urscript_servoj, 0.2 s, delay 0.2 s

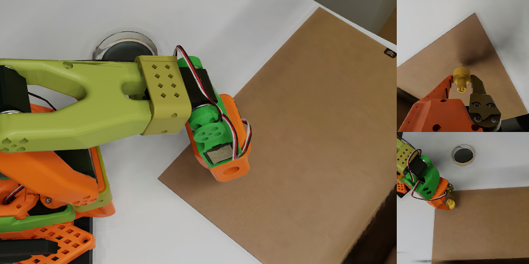R joints -12 -25 50 50 91, 168 41 40, 24 5 -97, -20 98 0, 23. Camera 119 -178 536, 3 45 -89, 100 -8 -1
servoj([-0.2114, -0.4326, 0.8710, 0.8775, 1.5956])
rq_move(204)

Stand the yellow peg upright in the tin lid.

servoj([-0.2084, -0.4544, 0.8676, 0.8843, 1.5973])
rq_move(255)
